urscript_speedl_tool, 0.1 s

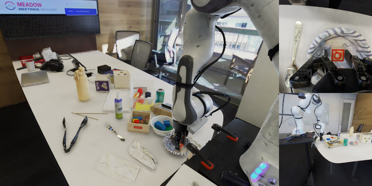R 225 624 611, 9 99 -10, -72 0 -70, 47. Camera 648, 1 46 89, 100 -2 0

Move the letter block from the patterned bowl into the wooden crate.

speedl(in_tool([0.000, 0.004, 0.001, 0.00, 0.00, 0.00]), a=5)
rq_move(121)
